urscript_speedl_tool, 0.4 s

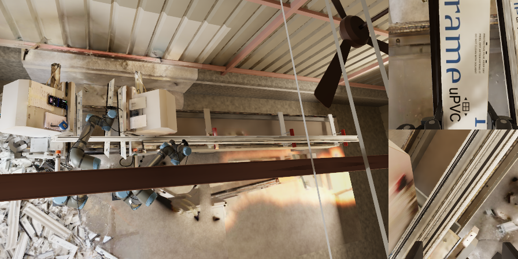R 660 2196 448, -15 94 31, 61 34 -72, 87. L 74 2435 735, -4 98 18, 100 3 3, 46. Camera 2652, 36 90 26, 93 -38 0

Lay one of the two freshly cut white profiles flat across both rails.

speedl(in_tool([0.000, 0.000, 0.000, 0.00, 0.00, 0.00]), a=5) # right
rq_move(1) # right
speedl(in_tool([-0.030, 0.030, 0.040, -0.07, -0.13, -0.06]), a=5) # left
rq_move(241) # left
